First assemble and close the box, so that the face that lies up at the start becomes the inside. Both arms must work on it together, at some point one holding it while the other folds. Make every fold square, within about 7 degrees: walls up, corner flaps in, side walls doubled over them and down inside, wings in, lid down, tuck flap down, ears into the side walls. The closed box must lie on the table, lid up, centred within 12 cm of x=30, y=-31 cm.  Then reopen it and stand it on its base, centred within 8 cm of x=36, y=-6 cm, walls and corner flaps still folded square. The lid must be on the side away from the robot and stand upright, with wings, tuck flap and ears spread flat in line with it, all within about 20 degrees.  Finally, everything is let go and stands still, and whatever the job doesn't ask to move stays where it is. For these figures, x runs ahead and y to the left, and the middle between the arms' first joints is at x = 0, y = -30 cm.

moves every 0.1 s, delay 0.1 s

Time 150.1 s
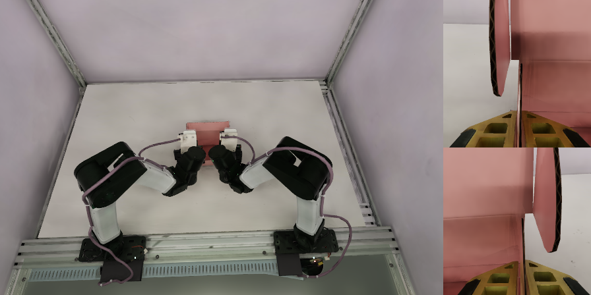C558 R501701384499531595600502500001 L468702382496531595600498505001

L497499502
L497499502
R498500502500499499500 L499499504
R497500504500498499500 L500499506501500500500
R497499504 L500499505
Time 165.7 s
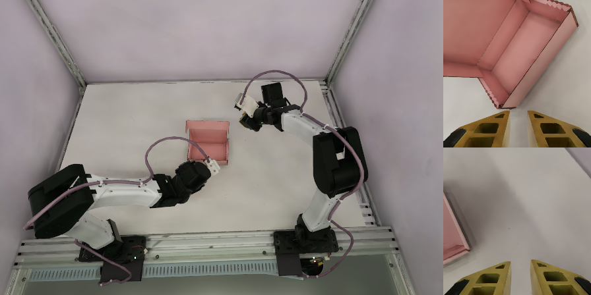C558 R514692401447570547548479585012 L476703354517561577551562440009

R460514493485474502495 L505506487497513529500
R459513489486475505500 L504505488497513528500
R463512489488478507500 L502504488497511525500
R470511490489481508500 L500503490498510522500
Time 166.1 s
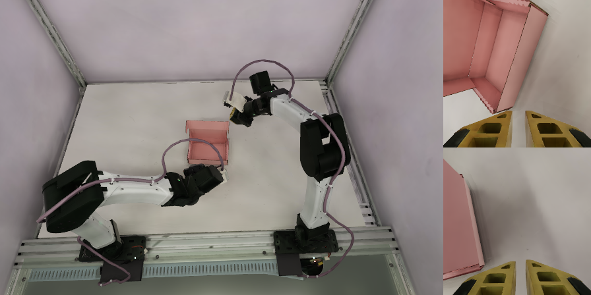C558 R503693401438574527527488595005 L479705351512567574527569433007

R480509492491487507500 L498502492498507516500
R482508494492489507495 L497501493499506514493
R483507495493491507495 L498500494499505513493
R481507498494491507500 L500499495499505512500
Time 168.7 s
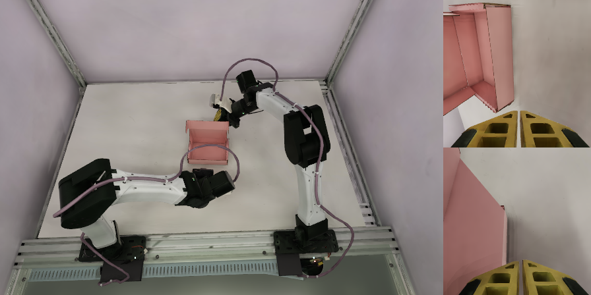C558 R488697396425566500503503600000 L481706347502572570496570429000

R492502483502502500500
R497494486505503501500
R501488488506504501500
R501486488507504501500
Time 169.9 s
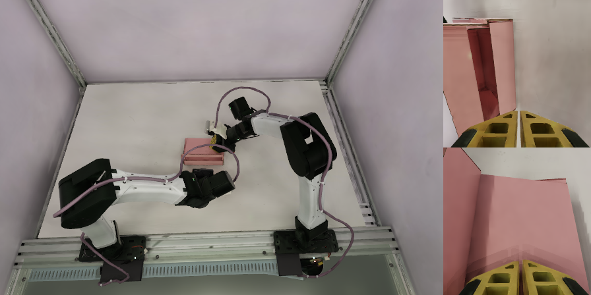C558 R485708376426567495501508600000 L481706347502572570497570429000

R501497503507504501500
R502499501507504501500
R502498501506504500500
R502498502506504500500
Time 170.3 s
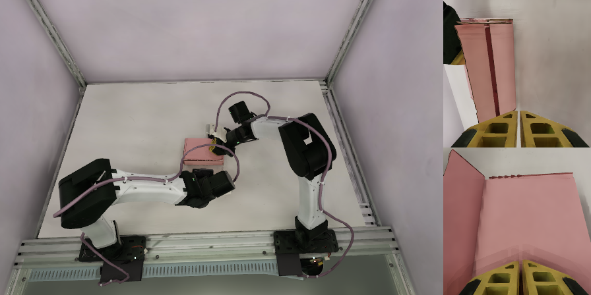C558 R485711375425566496501507600000 L481706347502572570497570429000

R502497503506503500500
R503497503505503500500
R503500502505503500500
R503503501504503500500
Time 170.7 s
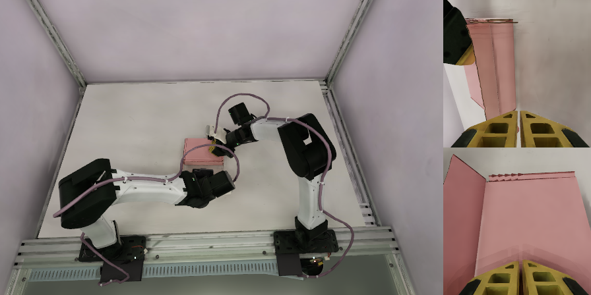C558 R484712375425566498501505600000 L481706347502572570497570429000

R504503500504503499500
R504503500503504499500
R505503499502504498500
R505503499502504498500
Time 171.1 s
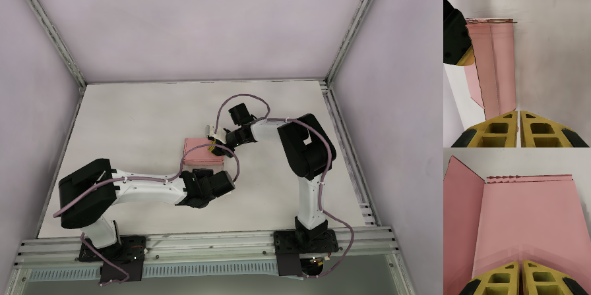C558 R484712375424565499501503600000 L481706347502572570497570429000

R505503498501503498500
R505503498501503498500
R505502498501503497500
R505503498500503497500
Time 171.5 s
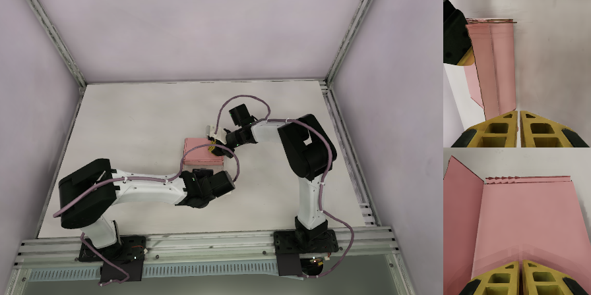C558 R484712375423564501502501600000 L481706347502572570497570429000

R505503498499502497500
R504503499
R504502500
R504502500
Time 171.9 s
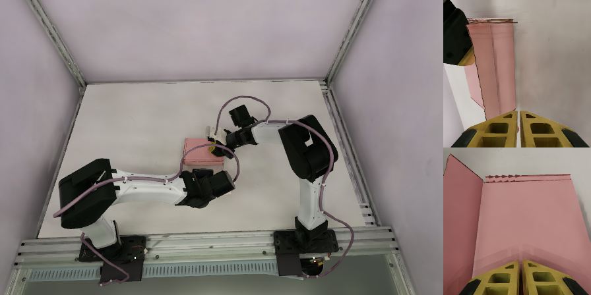C558 R484712375424565502503501600000 L481706347502572570497570429000

R503501501
R503501500
R502501500
R501501499
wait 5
L493493511
L487485521
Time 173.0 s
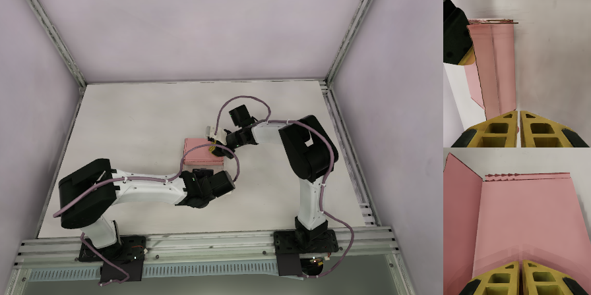C558 R484712375424565502504501600000 L481706347502571570497570429000

L486483533500499500500
L487481540
L497489538
L502499533501502498500
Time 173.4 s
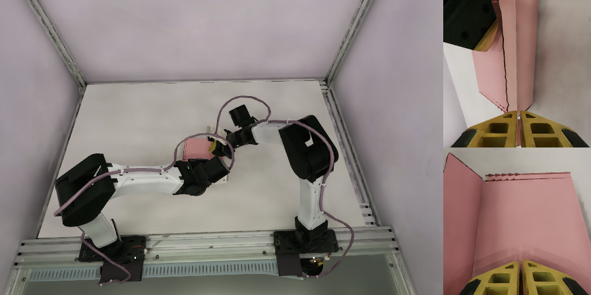C558 R484712375424565502504501600000 L476704357498572570499570428000

L505504521500503498500
L505508509499503499500
L503507500499503499500
L502507496
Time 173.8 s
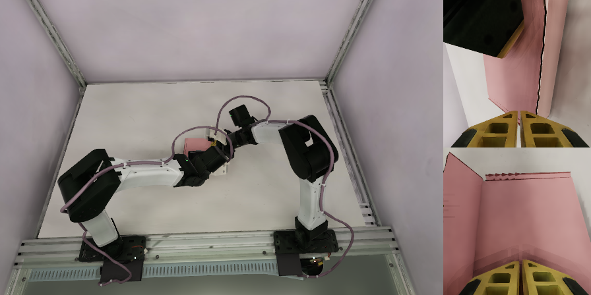C558 R485712375425566502504501600000 L477704363499571571499571429000

L500510492
L497515490498502501500
L496519488498502502500
L495518489498501502500
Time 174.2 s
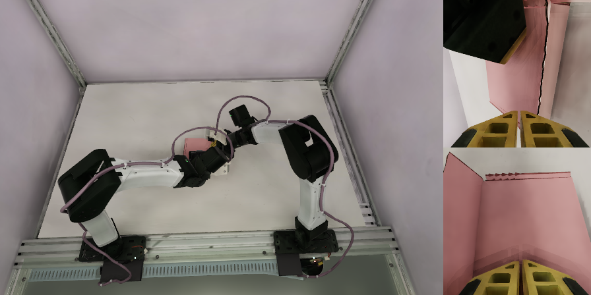C558 R485712375425566502504501600000 L478705363501570571500571430000

L495518491
L494517492
L494517492
L494518493
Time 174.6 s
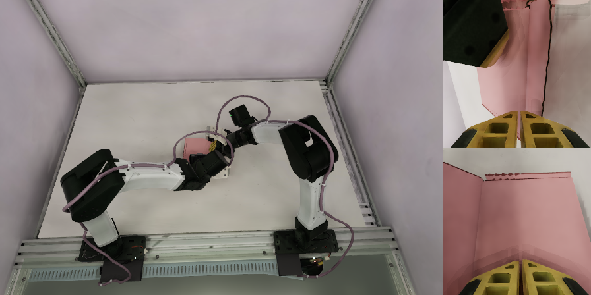C558 R485712375425566502504501600000 L478708361501570571499571430000

L494518494
L494514495
L494511495
L494509495
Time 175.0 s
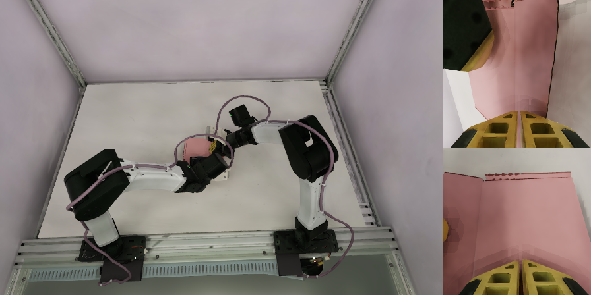C558 R485712375425566502504501600000 L478710361501571571499571429000

L494509495
L493509494
L492509494
L493507495
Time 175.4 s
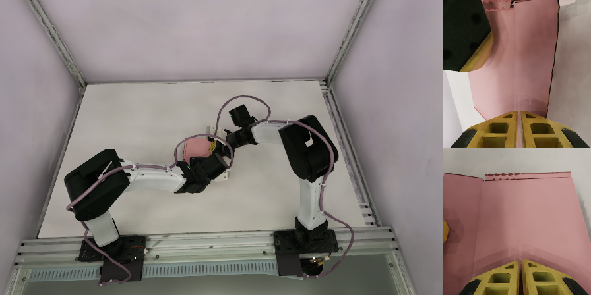C558 R485712375425566502504501600000 L478711360501571571499571429000

L496503498
hold
hold
hold
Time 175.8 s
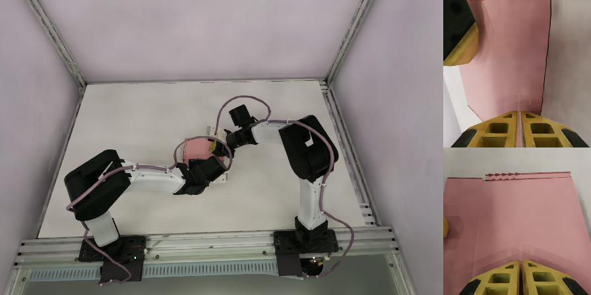C558 R485712375425566502504501600000 L476712359500571570499570429000

R500495500
R500489500
R499489504495505497500
R497489508491510495500
R495488513488515493500
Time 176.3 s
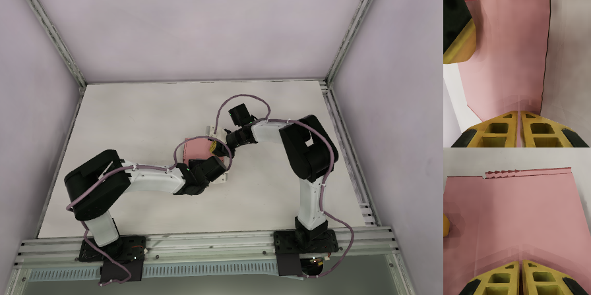C558 R486712375427569501506505600000 L476712359500571570499570429000

R491488515487518493500
R487489516487519494500
R486490516487519494500
R487490517487520494500
